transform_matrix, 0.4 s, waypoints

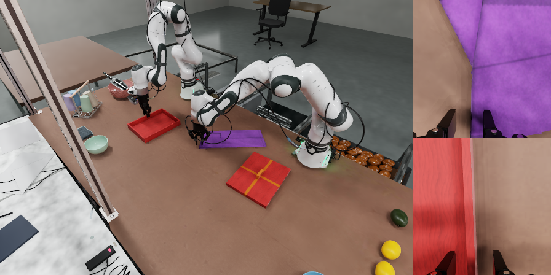R 423 -505 44, 1 -1 -100, -4 -100 1, 41. L 352 -32 24, 0 0 -100, -58 81 0, 30. Camera 1082 759 972, -54 -54 -64, -71 71 0
right matrix: 0.999 -0.036 0.011 0.423 -0.036 -0.999 -0.006 -0.505 0.011 0.006 -1.000 0.044; gripper: 0.041
left matrix: -0.812 -0.584 0.002 0.352 -0.584 0.812 -0.001 -0.032 -0.001 -0.002 -1.000 0.024; gripper: 0.030

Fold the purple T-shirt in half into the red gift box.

right matrix: 0.999 -0.035 -0.002 0.430 -0.035 -0.999 0.004 -0.499 -0.002 -0.004 -1.000 0.033; gripper: 0.040
left matrix: -0.815 -0.580 0.002 0.352 -0.580 0.815 -0.001 -0.031 -0.001 -0.002 -1.000 0.025
